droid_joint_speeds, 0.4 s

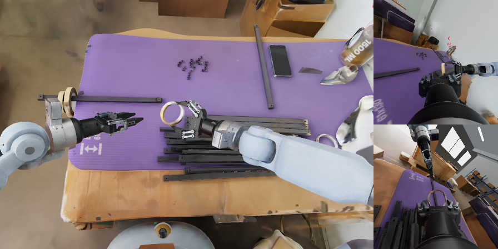R joints -101 -40 53 121 59 9 4, 498 -47 162, 53 71 -46, 78 -18 60, 79. L joints -27 -14 60 -119 -119 29 3, 474 71 192, 42 -80 -43, -58 -60 55, 46. Camera 161 -16 863, 39 -9 -91, -3 -100 9

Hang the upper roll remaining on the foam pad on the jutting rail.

[-0.10, -0.09, 0.09, -0.01, -0.03, 0.02, 0.10, 0.26, 0.00, -0.04, -0.01, 0.01, -0.02, 0.00, 0.02, 0.55]
